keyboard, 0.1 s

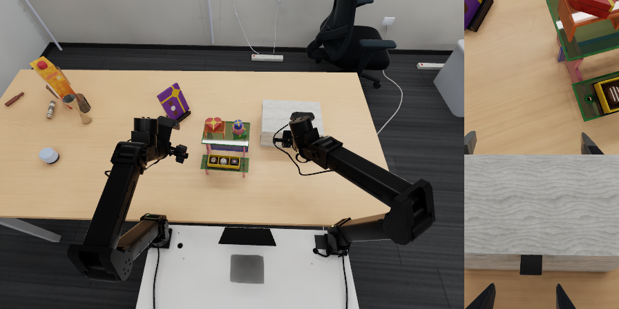R 221 753 527, 4 67 74, 100 1 -7, 40. L -211 714 460, 23 76 61, 93 1 -36, 70. Camera 905, -1 86 51, 100 2 0

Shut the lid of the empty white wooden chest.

R> d7 r5 s9 q1
